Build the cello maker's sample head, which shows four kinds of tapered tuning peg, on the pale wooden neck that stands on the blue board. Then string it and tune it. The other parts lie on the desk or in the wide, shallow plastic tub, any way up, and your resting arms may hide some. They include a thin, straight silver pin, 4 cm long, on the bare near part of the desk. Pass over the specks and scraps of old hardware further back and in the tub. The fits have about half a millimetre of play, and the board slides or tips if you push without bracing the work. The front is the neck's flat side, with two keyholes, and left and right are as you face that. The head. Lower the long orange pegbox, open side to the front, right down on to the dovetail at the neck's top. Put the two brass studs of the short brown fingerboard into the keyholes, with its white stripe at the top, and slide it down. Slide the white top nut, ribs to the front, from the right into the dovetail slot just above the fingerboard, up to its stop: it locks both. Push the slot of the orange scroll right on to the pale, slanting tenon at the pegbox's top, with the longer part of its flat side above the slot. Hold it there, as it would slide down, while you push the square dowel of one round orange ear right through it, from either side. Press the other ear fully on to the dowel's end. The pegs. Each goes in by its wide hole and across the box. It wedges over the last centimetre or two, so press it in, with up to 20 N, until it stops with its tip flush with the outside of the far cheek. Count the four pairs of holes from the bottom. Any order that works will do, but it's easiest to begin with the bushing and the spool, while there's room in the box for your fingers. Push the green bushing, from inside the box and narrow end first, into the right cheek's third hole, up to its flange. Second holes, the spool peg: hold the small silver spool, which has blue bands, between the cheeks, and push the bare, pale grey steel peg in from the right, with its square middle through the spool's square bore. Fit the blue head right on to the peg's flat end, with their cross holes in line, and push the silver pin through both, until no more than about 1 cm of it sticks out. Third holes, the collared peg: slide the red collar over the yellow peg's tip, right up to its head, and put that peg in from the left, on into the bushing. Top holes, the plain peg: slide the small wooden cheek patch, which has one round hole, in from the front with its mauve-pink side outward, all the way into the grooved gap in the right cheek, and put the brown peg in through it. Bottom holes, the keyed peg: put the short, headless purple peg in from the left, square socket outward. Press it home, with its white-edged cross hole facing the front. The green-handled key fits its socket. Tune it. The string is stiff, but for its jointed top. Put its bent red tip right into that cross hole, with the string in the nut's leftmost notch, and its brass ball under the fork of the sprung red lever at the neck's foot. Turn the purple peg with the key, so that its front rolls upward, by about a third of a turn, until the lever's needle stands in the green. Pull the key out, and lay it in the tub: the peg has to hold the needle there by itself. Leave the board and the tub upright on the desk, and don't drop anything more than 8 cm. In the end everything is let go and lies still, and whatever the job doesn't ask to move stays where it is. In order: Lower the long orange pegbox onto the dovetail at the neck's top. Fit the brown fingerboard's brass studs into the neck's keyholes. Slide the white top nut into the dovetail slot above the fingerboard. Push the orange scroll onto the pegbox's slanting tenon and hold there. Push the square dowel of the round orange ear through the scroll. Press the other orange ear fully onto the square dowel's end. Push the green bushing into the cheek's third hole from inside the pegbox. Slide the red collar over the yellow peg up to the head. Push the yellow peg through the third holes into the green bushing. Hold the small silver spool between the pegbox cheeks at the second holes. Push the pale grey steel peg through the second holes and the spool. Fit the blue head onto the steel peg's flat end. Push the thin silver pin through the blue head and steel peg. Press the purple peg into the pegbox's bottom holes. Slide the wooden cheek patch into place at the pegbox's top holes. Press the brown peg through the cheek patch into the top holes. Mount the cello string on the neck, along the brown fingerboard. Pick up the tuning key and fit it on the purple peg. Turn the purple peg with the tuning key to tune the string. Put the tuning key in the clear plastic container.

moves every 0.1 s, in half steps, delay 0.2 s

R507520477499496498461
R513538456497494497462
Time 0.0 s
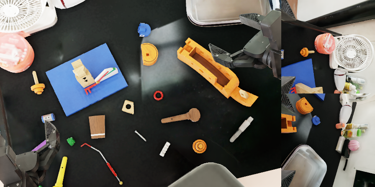C581 R551696324444559558572500569108e606683213 L430695263475557578595501530108e461685145

R517544453493496496466
R519546451493496496481e529460440
R518548449497494495495e533448433
R523548453495496494500
R518548449493496496500
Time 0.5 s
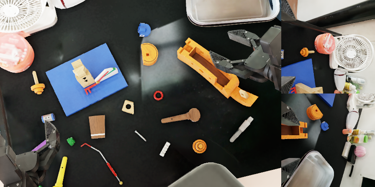C581 R554705314443561555568499573070e610676200 L430695263475557578595501530108e461685145

R513544450495496496500
R515544452495498496500e537442461
R511528470e543450484
R513526472
R509522478
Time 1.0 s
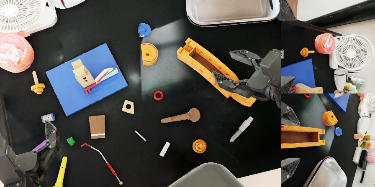C581 R557714304443564551567500574070e616665190 L430695263475557578595501530108e461685145

R508524475498498499500e526464491
R506520479e535462500
R508518481
R505514485
R504510489e522476505
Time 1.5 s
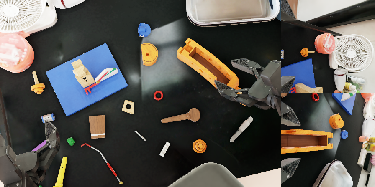C581 R558717300443564551566499575070e621658187 L430695263475557578595501530108e461685145

R505512489e527472508
R505514485497498497500
R504512487
R502506494
Re511490505
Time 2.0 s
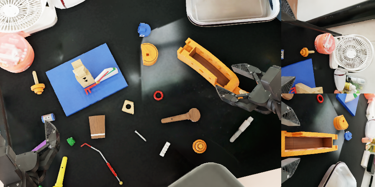C581 R559720298443565550566500575070e625653188 L430695263475557578595501530108e461685145

Re509492505
hold
hold
hold
R483508514
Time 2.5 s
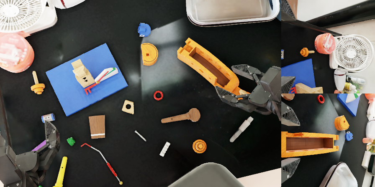C581 R559720297443565550566500576070e626653189 L430695263475557578595501530108e461685145

R469512526
R470506524
R475508522
R478512518e507518533
R481508515e508512530
R486508510
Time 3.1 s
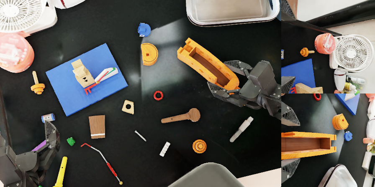C581 R554723302443566550566500575070e626658194 L430695263475557578595501530108e461685145

R489512509
R489510509
R494506506
R494504506
R494506506
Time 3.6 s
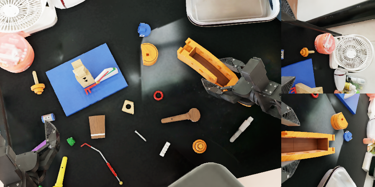C581 R551725304443565550566500576070e626661199 L430695263475557578595501530108e461685145

R491508508
R493510508
R494506506
R497502503500498500460
R499500502500498500460
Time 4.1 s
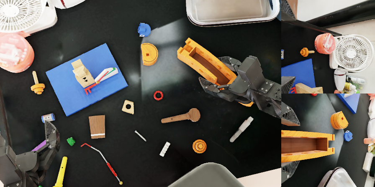C581 R550727305443565550566500576070e626663201 L430695263475557578595501530108e461685145

R501498502500500500460
R499498502500500500460
R499498502500500500460
R499498502500500500460
hold
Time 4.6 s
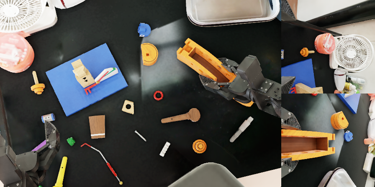C581 R549727305443566549565500576054e626663202 L430695263475557578595501530108e461685145

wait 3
R496476499502498499490
R494454500503496497490
R483444501506490495490
R479446500509486492490
R467452498512480487490
R460454500513474483490
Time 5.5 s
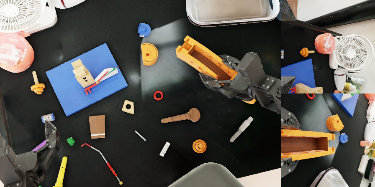C581 R547719305443567548561495579054e629661206 L430695263475557578595501530108e461685145

R453458498516470482490
R450458499518468482490
R447462496516468482490
R448460499516468482490
R448458501518468482490
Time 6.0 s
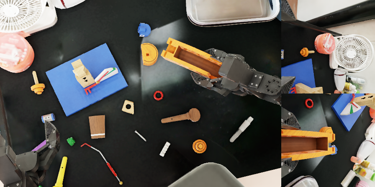C581 R537710305443571542537477590054e635658223 L430695263475557578595501530108e461685145

R448460501518468481490
R448462499518468481490
R448460501518466481490
R448462501518468481490
R449462503520468483490
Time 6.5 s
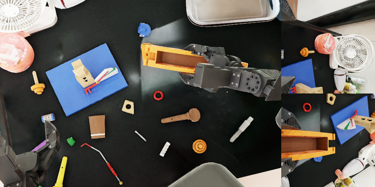C581 R527702304445575537510462592054e635653248 L430695263475557578595501530108e461685145

R447460503520468483490e458450609
R451462504518468481490e448456601
R448458505520466481490
R446458506520466481490
R446462505521466479490
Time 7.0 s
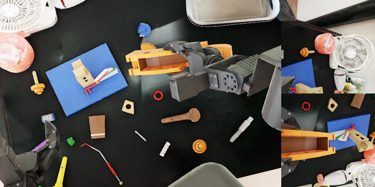C581 R514694303449580533475450583054e624642276 L430695263475557578595501530108e461685145

R444464506521466479490
R446466505520468481490
R448466505520468481490
R449468503518468481490
R448470505518470481490
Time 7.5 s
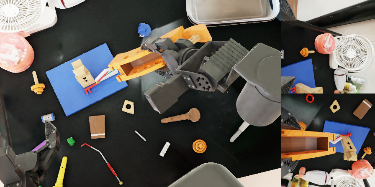C581 R503687303455584531444447563054e609632292 L430695263475557578595501530108e461685145

R450470508518470482490
R450472506518468482490
R451472508518470481490
R450472506518470481490
R448472505520470483490
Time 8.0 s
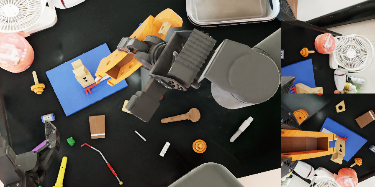C581 R493682302461587531422451540054e597622299 L430695263475557578595501530108e461685145

R450474506518470482490
R451476504518470481490
R450476506518470481490
R451478504518470482490
R450478506516470482490
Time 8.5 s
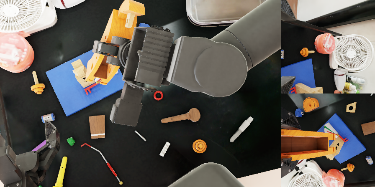C581 R480676302468588535407464506054e582611303 L430695263475557578595501530108e461685145

R451478504517470480490
R450478506518472481490
R453480504518472482490e443478495
R457484504515474484490e450484493
R468488503510482488490
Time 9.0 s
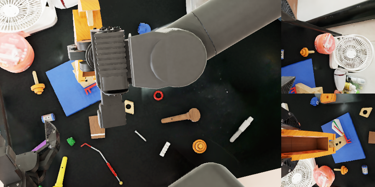C581 R469672302473588539404480479054e570603302 L430695263475557578595501530108e461685145

R472490504509486490490
R474494503509486492490
R477496501509486492490
R482498503506490494490
R486500504506494495490
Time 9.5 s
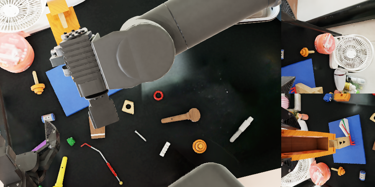C581 R462671302476587542408492463054e561600301 L430695263475557578595501530108e461685145

R488504505506494495490
R487506502504492495490
R487506502504492495490
R489506503503494497490
R493502502
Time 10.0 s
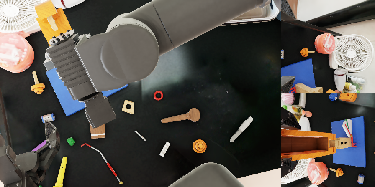C581 R459672302477587543410498456054e557599300 L430695263475557578595501530108e461685145

R497500503
hold
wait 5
R498504501504500501490
R497508503506500502490
R498512499
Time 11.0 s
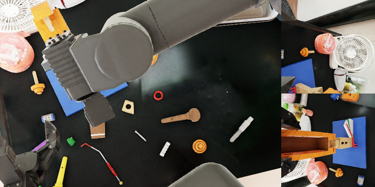C581 R458672303476586545411500454054e556599300 L430695263475557578595501530108e461685145

R501508498
R501504498
hold
hold
R501506498
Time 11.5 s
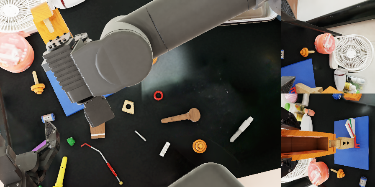C581 R458673303476585546411500454054e555599300 L430695263475557578595501530108e461685145

R501510498
R501512496
R501512496499502498490
R501512496
R502512499
R502508499
R501504498
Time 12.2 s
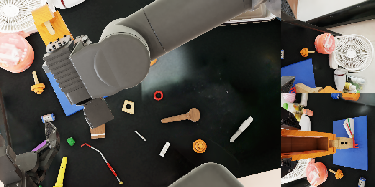C581 R458675303477586546411501455054e554600300 L430695263475557578595501530108e461685145

hold
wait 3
R502510501
R502520499
R501516498
R501514498
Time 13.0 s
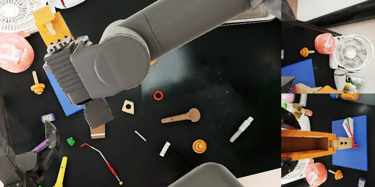C581 R458678303477586546411500455054e554601300 L430695263475557578595501530108e461685145

R501514498
R501516498
R502514499
R502514499
R501514498
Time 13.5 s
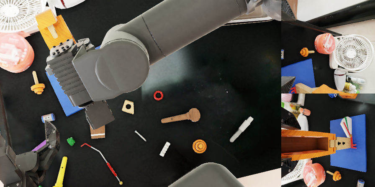C581 R458681303477586546411501455054e553603300 L430695263475557578595501530108e461685145

R501512498
R501508498
R501506498e503512503
R501506498e503512503
R501506498
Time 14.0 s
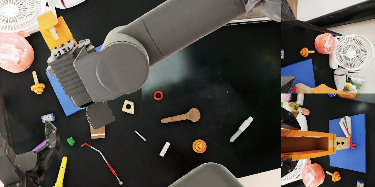C581 R458682303477585547411501455054e553603300 L430695263475557578595501530108e461685145

R502506499
R502506499
R501506498
R501506498
R501506498
R501506498
R501506498
R501506498
R502506499
R502506499498498499516
R501506498498498499516
R501506498498500499514
